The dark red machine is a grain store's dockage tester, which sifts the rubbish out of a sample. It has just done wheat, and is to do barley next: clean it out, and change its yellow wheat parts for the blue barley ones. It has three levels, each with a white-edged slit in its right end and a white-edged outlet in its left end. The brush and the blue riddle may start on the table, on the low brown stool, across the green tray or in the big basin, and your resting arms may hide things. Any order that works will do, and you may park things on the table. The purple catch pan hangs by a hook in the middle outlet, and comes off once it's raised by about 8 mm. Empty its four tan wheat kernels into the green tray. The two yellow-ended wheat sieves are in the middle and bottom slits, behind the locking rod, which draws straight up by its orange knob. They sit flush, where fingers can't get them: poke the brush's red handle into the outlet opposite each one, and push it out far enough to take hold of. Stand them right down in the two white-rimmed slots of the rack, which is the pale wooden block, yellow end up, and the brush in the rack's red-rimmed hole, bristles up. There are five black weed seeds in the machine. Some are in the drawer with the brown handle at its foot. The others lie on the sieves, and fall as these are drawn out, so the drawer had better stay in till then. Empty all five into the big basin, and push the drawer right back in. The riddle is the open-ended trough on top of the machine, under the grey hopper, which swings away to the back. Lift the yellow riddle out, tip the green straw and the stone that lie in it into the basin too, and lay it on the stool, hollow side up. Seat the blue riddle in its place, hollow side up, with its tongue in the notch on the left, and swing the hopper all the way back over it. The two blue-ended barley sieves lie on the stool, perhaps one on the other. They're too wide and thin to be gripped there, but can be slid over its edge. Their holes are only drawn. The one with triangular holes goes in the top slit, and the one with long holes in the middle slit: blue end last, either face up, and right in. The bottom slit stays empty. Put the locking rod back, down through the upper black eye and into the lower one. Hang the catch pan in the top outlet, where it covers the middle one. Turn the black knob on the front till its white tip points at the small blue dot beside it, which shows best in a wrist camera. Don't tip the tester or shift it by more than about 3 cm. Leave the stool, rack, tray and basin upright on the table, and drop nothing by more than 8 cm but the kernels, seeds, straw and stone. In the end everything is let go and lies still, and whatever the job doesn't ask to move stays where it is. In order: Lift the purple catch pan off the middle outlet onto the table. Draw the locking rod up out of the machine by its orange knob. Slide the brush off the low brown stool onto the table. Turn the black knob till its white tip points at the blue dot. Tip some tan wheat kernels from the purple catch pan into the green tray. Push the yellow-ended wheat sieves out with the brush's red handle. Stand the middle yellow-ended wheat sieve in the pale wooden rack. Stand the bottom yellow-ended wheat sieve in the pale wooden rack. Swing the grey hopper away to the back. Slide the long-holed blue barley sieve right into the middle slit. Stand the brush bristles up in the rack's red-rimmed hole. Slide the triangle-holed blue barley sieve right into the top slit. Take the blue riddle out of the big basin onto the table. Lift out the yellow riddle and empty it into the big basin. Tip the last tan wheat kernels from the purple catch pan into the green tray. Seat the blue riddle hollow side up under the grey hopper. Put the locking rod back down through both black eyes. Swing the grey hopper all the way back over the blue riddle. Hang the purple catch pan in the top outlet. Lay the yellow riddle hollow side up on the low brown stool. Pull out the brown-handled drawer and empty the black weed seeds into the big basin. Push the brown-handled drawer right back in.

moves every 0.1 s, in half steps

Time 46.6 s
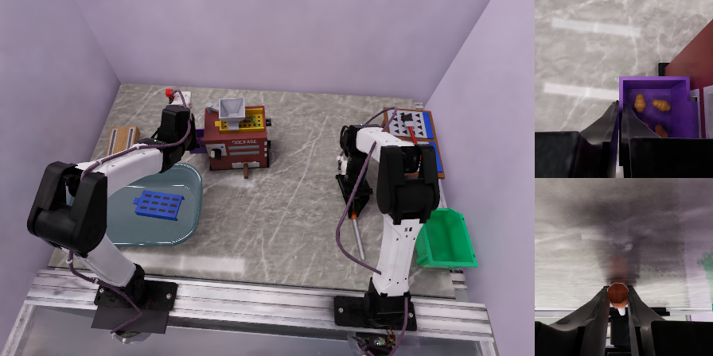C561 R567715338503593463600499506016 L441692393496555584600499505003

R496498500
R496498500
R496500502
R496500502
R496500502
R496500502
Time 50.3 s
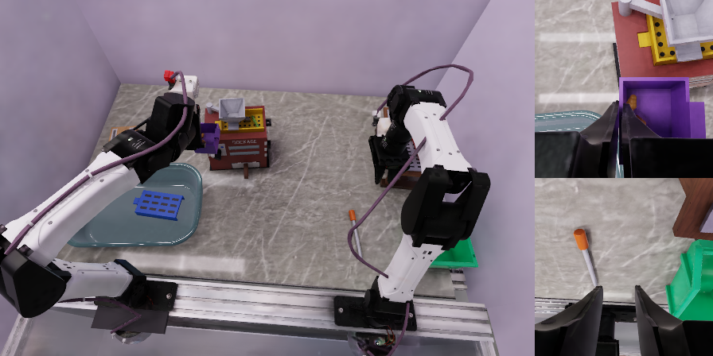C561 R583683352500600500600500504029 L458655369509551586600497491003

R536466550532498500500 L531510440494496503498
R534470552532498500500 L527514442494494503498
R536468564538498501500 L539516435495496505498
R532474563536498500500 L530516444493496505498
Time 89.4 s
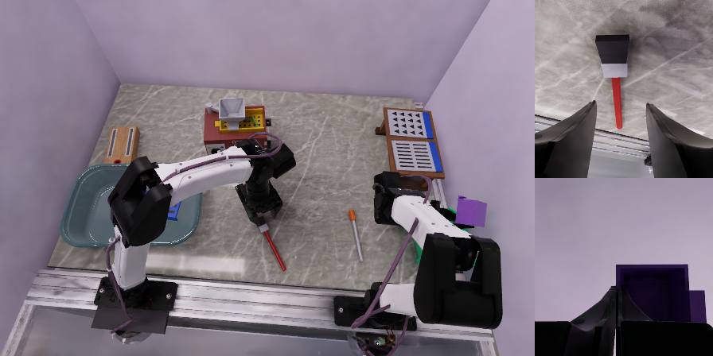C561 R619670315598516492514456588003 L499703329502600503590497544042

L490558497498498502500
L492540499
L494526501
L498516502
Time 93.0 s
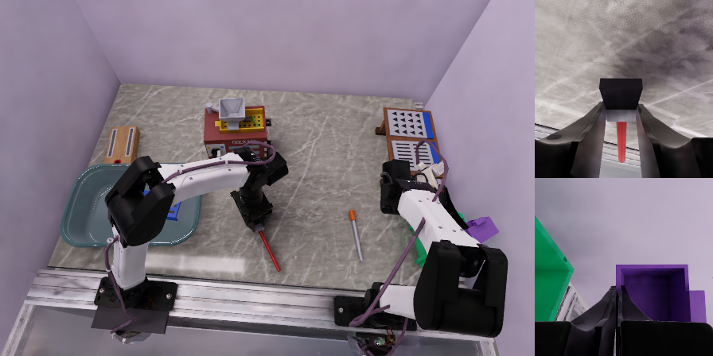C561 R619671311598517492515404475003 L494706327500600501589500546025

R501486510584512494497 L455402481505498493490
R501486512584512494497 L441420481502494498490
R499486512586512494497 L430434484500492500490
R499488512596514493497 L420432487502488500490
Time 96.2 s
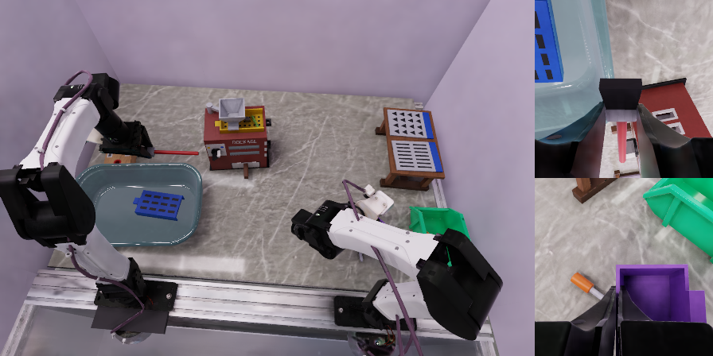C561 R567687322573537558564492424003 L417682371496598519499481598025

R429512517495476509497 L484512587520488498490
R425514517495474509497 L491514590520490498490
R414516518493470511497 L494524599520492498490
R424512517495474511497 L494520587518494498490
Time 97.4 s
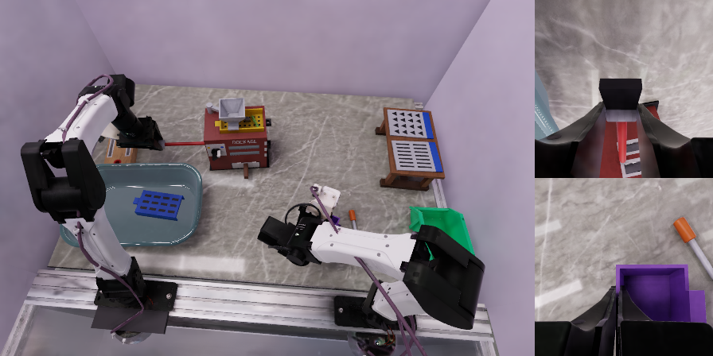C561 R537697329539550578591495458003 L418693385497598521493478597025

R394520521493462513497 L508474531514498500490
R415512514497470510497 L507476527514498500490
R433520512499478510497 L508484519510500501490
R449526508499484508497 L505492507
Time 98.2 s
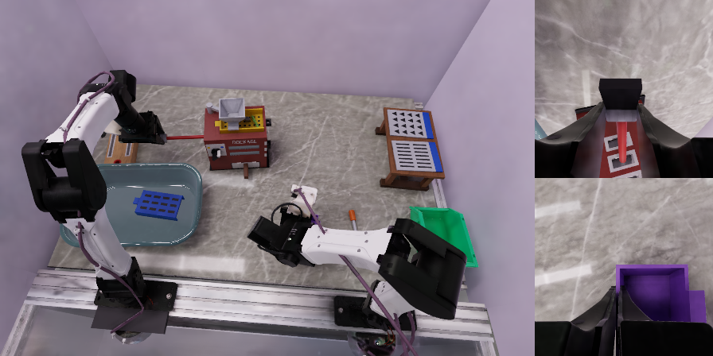C561 R525705332524554581596497473003 L420691389496596527493473596025

R474516499501494506497 L498494498
R478518499501494506497 L498494498
R482520498500494504497 L498496498
R484520498500494504497 L498494498
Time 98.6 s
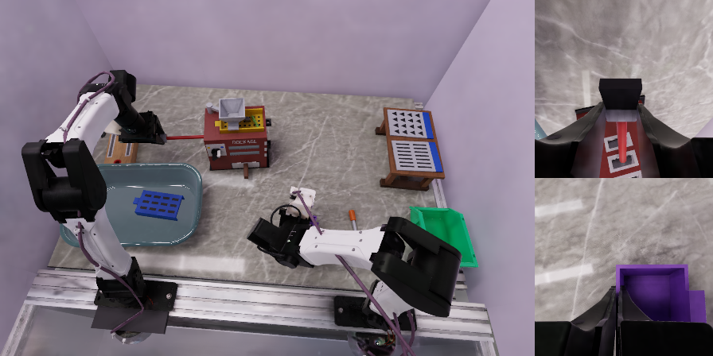C561 R525708332524554581596497474003 L420691389496596527493473596025

R482512500503496506497 L498496498
R480506500503496506497 L498496498
R482502500503496506497 L500496498
R482500498501496506497 L500496498
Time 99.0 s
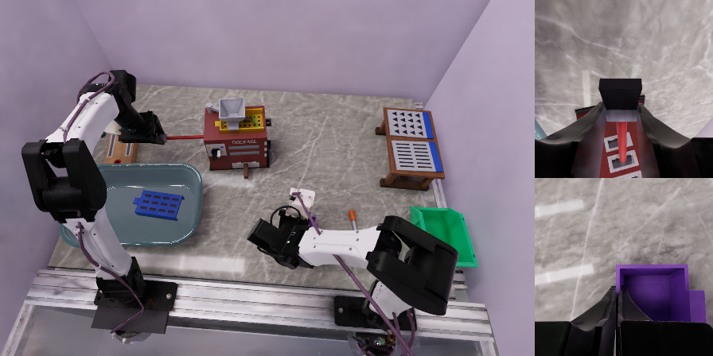C561 R524709332523554581597498474003 L420691389496596527493473596025

R484500498 L500496498
R484500498 L500496498
R486500498 L500496498
R490500499
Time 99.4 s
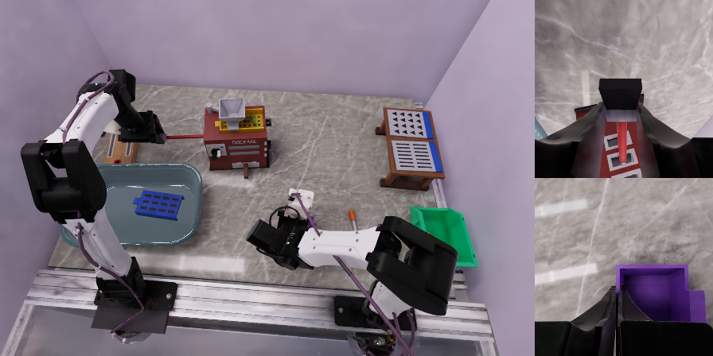C561 R523709332521554581597500475003 L420690389496596528493472596025

R494500501
hold
hold
hold
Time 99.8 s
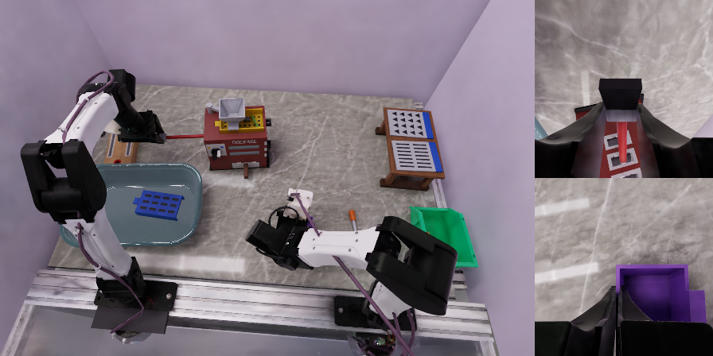C561 R522709332520554581597500476003 L420690389496596528493472596025

hold
R500498500502500500519 L508502499
R500498500502500500519 L514502498
R500498500502500500517 L518504500
L524504499498500498490
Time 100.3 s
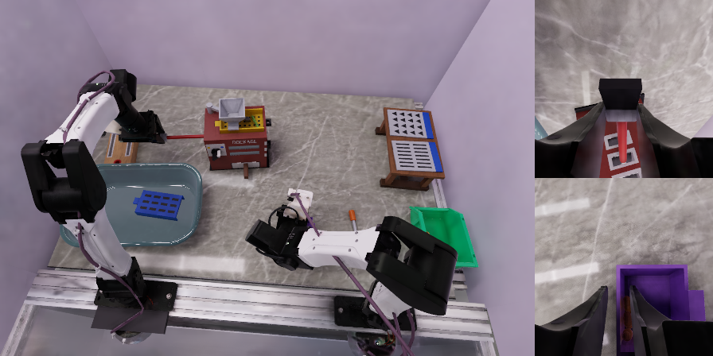C561 R522709332520554582597500476020 L420690389496596528493472596025

L520504500
L514504500
R502476498 L506504501
R502454496 L506502501
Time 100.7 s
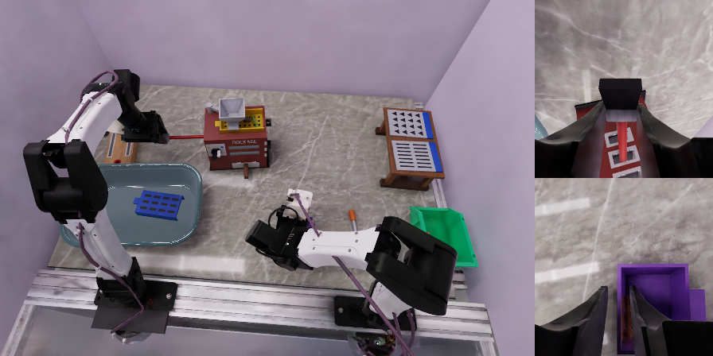C561 R522709331520554581597499476020 L422690389496596528494472596025

R500426486500500504500 L506504501
R492400481503502512500 L504502502
R490404481504502514500 L504504502
R500426502503502526500 L504504502
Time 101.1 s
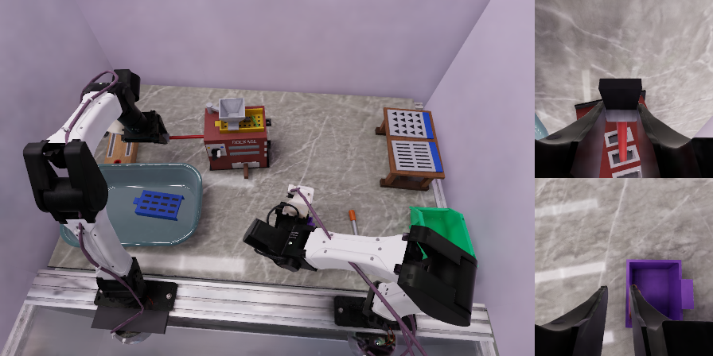C561 R520698329516554583598504478020 L422690388496596527493473596026

R517452526502500534500 L504504502
R521462544504498546500 L504504502
R515464555504494554500 L502504502
R491462556505488558500 L502504502
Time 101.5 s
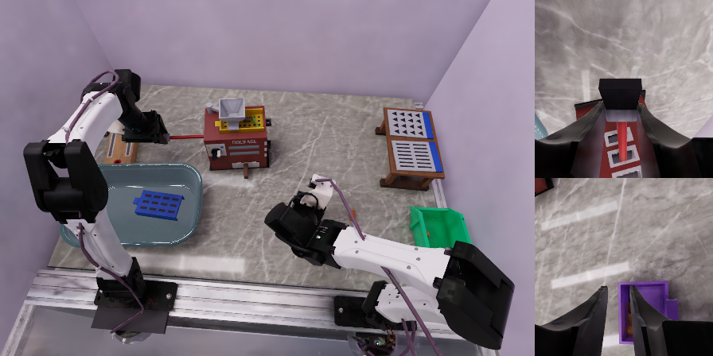C561 R526693335510555583594522475020 L422690388496596527493473596026

R475462557507482560500 L502504502
R471462560507480562500 L502504502
R469460562510478563500 L502504502
R463458565512478567500 L502504502
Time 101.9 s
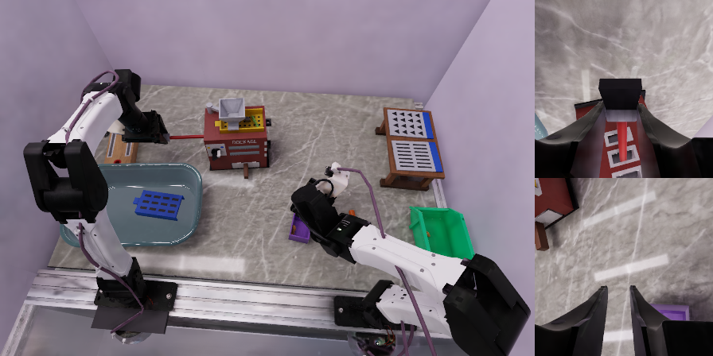C561 R527692343494554584586545477020 L422690388496596527493473596026

R460454569514478569500
R456454574516476569500
R453460578516476569500
R451464582516476569500
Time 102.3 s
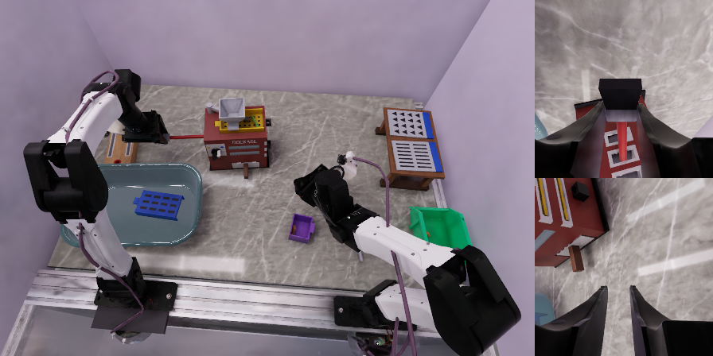C561 R526692355479549585572566480020 L422690388496596527493473596026

R450462585519478570500
R448456589521478572500
R449448595525480574500
R455432576525482559500
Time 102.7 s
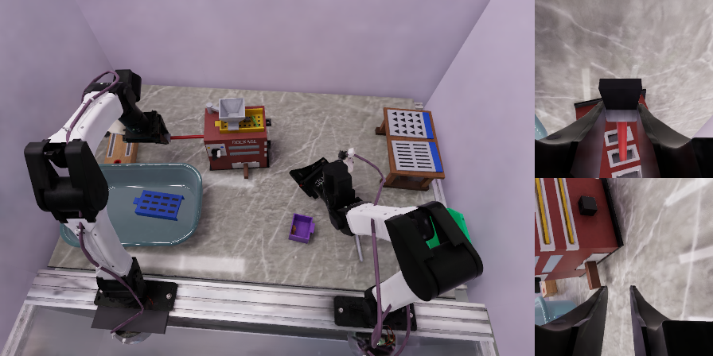C561 R523699366465543583553582480020 L423690389497596527493473596026

R453418582531484559500
R454410588533484560500
R463420579530486551500
R469440576524486549500
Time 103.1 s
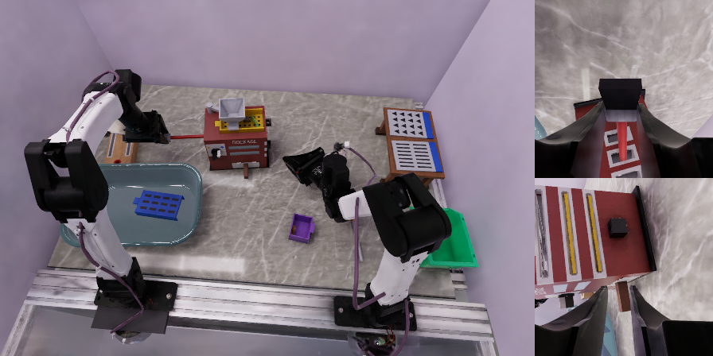C561 R518698377455530584535592486020 L423690389497596527493473596026

R474436570524488547500
R475432574526488549500
R478438553523488538500
R483440540520488534500
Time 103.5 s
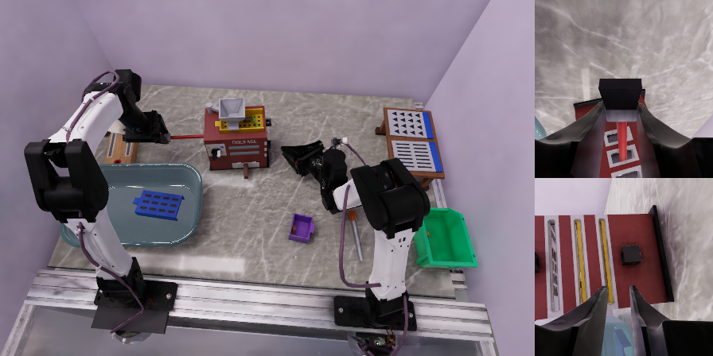C561 R516699386451520585520597489020 L423690389497596527493473596026

R486438536520490530500
R486442538522490530500
R490452533517490526500
R493456527517490522500
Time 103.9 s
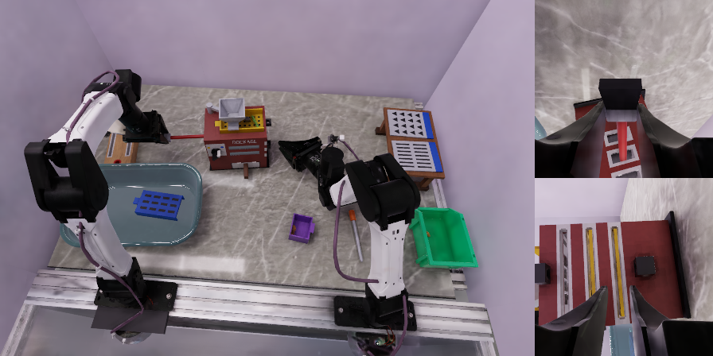C561 R514698390447513584511599492020 L423690389497596527493473596026

R493452525517492520500
R495450527517492520500
R493454525517492520500
R497458523516492516500
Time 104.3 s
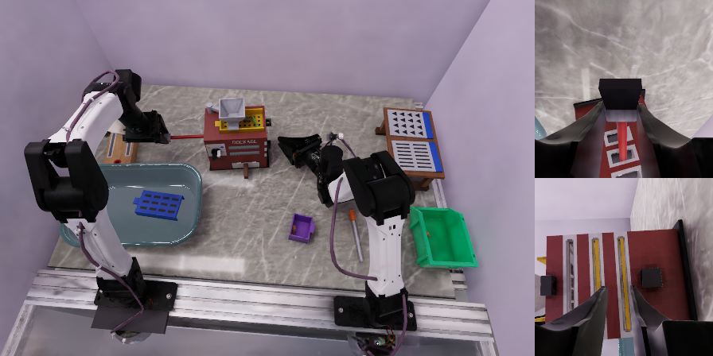C561 R513697394447508584505600493020 L423690389497596527493473596026

R498460514514492514500
R499458508513494510500
R499454506515494508500
R499456506515494508500
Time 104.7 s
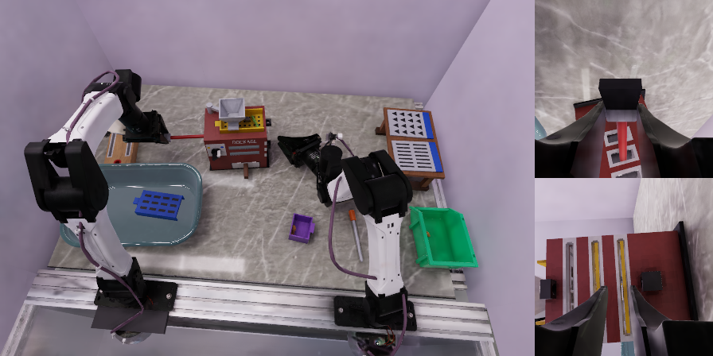C561 R513697394446507584503600493020 L423690389497596527493473596026

R501456508515494508500
R499460506513494507500
R500474502509496505500
R500490498
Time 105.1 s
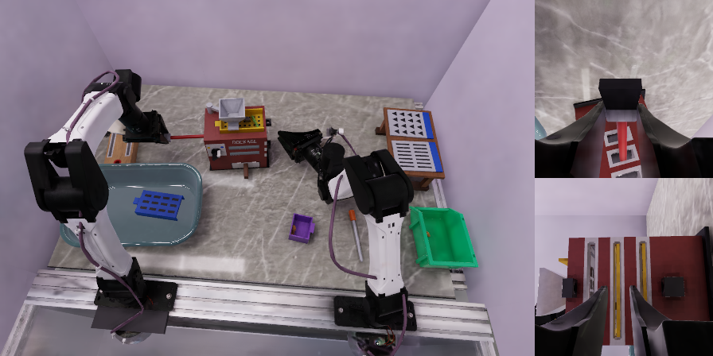C561 R513692396444500583499600500020 L423690389497596527493473596026

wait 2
R498504500
R500506500
R500506500
R500504500
R500504500
R500506500
R500506500
R498504500
R498504498 L516498500
R498504498 L532498502
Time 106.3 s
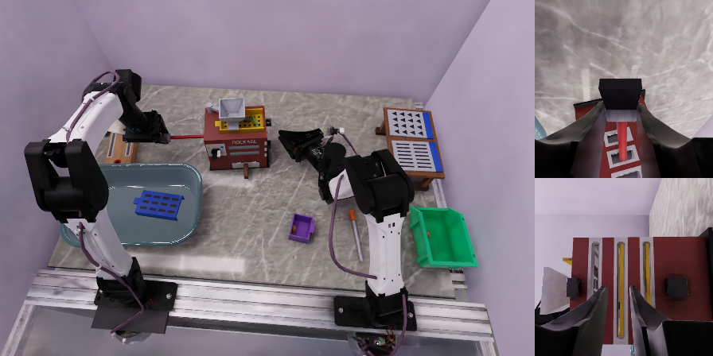C561 R513691396444499583499600500020 L423691389497596527493473596026

R498504498 L547498502
R498504498 L555496503
R498504498 L549494506
L541492507
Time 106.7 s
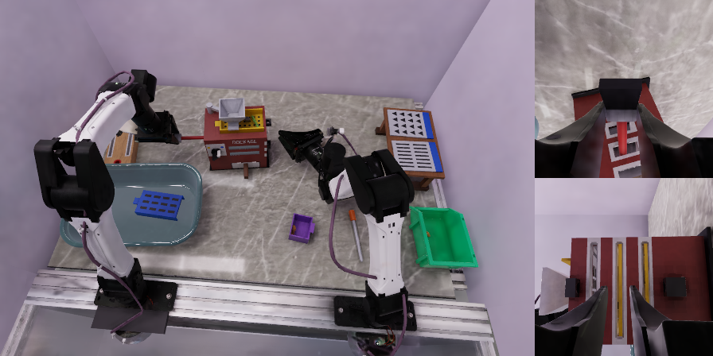C561 R513692396444500583499600500020 L431691389497596527495473596026

L539492505
L538494501
L540496501
L542496499
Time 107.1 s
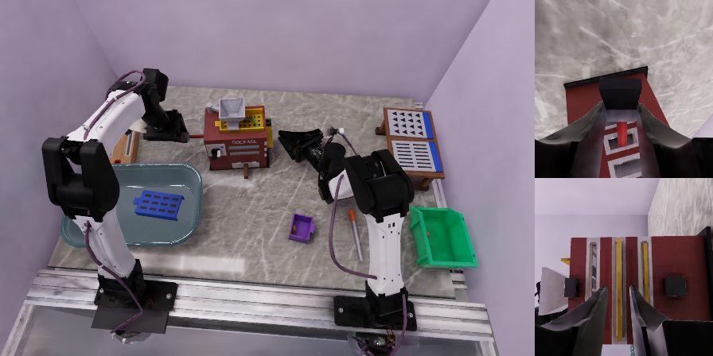C561 R513692395444500583499600500020 L437691390497596528495472596026

L528496499
L514496496
L475496493
L441496493498494498490
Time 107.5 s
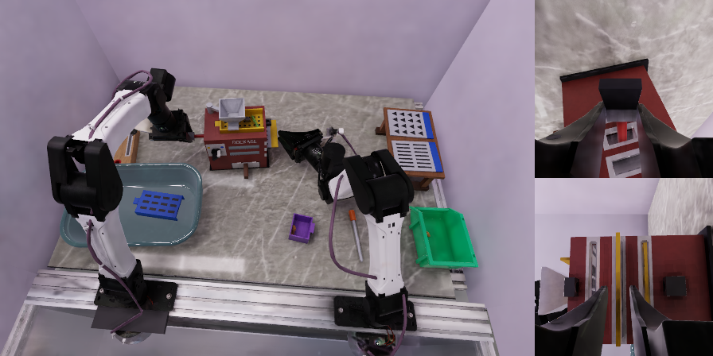C561 R513692395444500583499600500020 L440691391497596528494472596026

L418498490
L404498485
L407498481
L425494479500506498490
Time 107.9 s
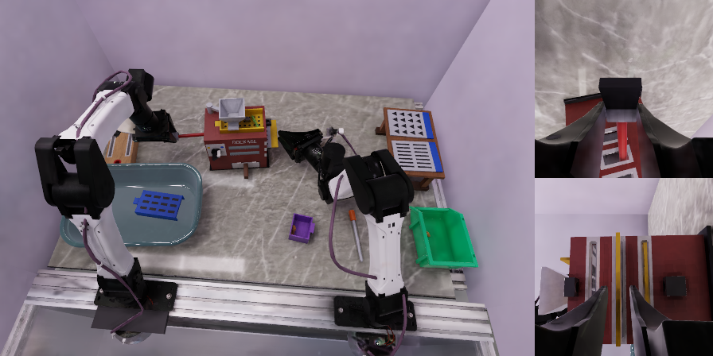C561 R513692395444500583499600500020 L427692391496596526490473596026

L441490481502506500490
L458498483502506500490
L472504483502506500490
L478508483502506500490
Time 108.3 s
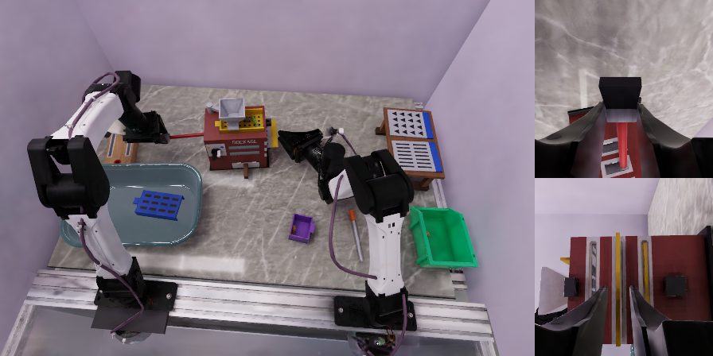C561 R513692395444500583499600500020 L421694391497596527490473596025

L480508482
L481508480
L488508481
L492510481
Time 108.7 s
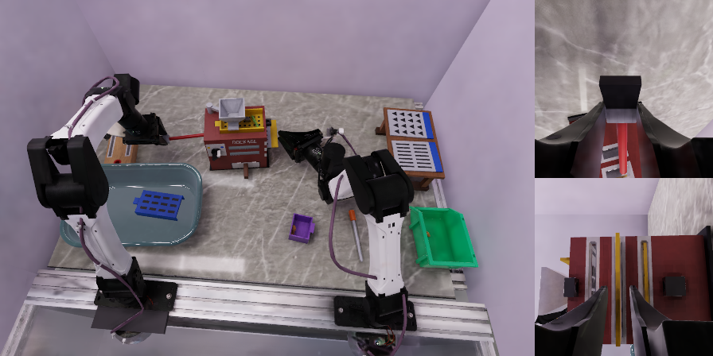C561 R513692395444500583499600499020 L420696391498596528491472596025

L494512481
L496514480
L498512480498504502490
L497508478
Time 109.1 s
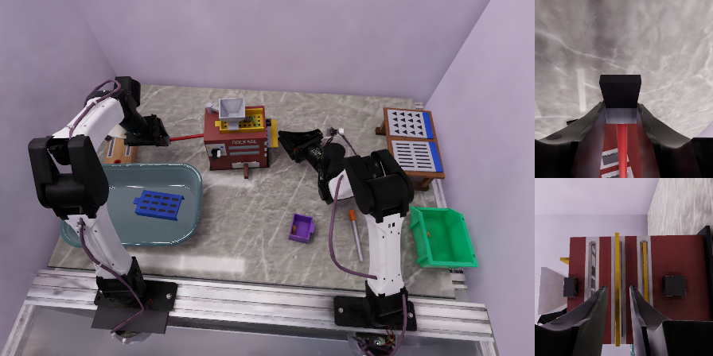C561 R513692395444500583499600499020 L420698391498596529491471595025

L497506478496504502490
L495502478496504502490
L495500478496504502490
L495500478496504502490
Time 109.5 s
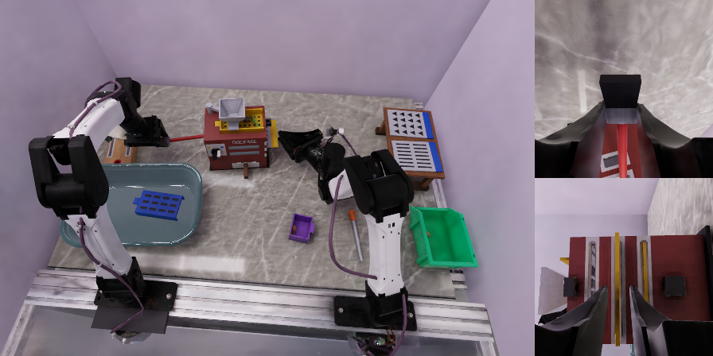C561 R513692395444500583499600499020 L420698391497596528491472595026

L497500478
L498496482
L499490488
L498484496
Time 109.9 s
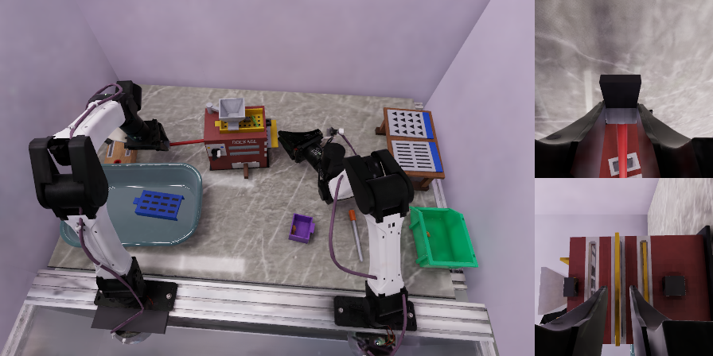C561 R513692395444500583499600499020 L420699389497596526493473596026

L498486498
L498494498
hold
L498504498
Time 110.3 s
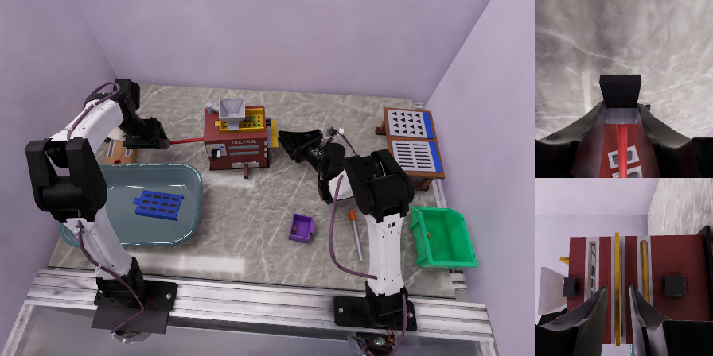C561 R513692395444500583499600499020 L420698388497596528493472596026

L498504500
L498504500
L498504500
L498504502
L498504502
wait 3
R486500500500500500507
R473498497500498500507
R463498496500498500505
R466498498
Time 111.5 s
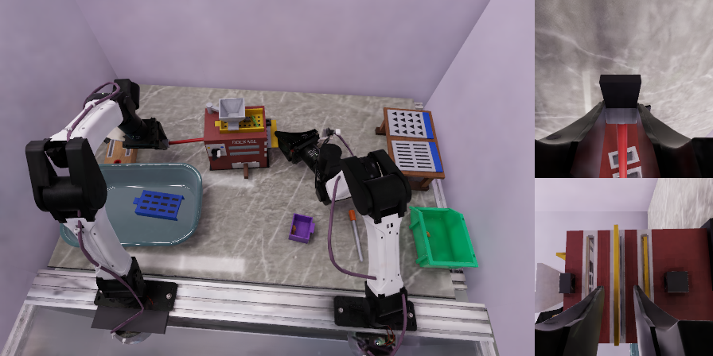C561 R510692394443500582499600499027 L420698388497596528493472596026

R472498503
R481498508
R483498512
R479498511
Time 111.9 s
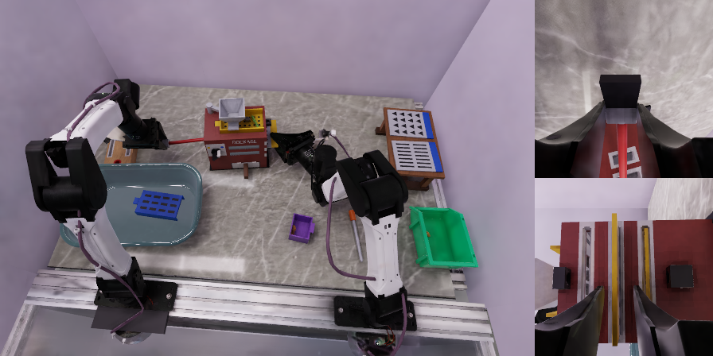C561 R507692393443500582499600499027 L420698388497596527493472596026

R477496511
R477498511
R483498512
R490500513
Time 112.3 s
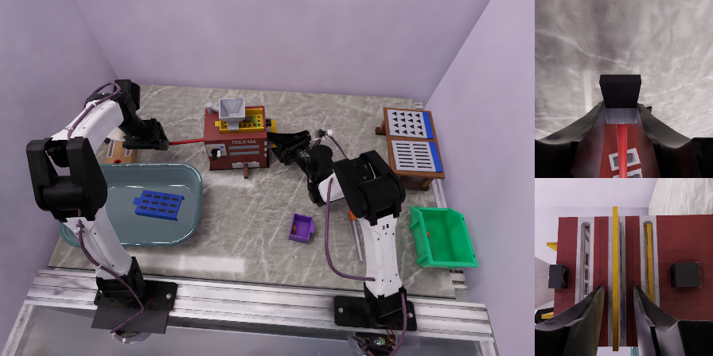C561 R504692393443500582499600500027 L420698388497596527493473596026

R493500513
R493500513
R493498511
R493498511
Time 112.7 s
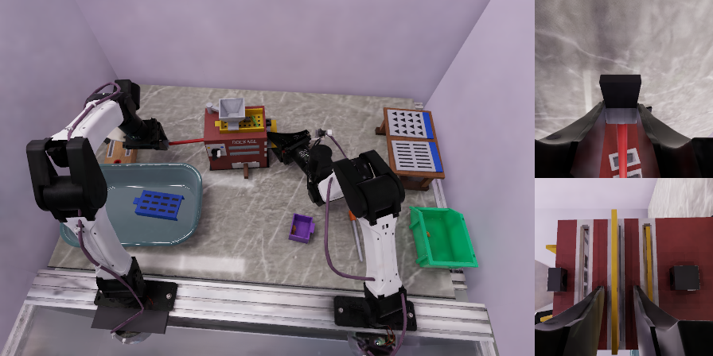C561 R504692394444500583499600499027 L420698388497596527493473596026

R495498509
R495500505
R496500500
R496500497
